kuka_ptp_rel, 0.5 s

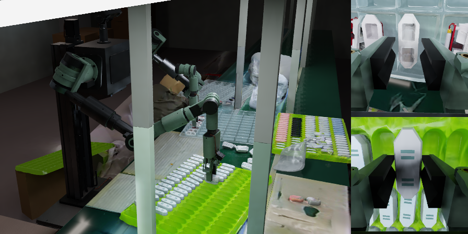R joints 153 -82 -84 -58 11 119 21, 589 -284 65, 2 2 -100, -18 -98 -2, 25. L joints 44 74 -40 -118 -59 129 -94, 326 338 49, -2 24 -97, 6 -97 -24, 25. Camera 938 -1677 846, -32 88 -34, 94 34 0

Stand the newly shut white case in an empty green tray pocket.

R: PTP_REL {A1 -2.75, A2 -0.52, A3 0.04, A4 0.04, A5 0.16, A6 -3.48, A7 0.07}
R: GRIP(38.4)
L: PTP_REL {A1 0.60, A2 -0.20, A3 0.74, A4 0.59, A5 1.14, A6 -1.19, A7 0.75}
L: GRIP(27.2)
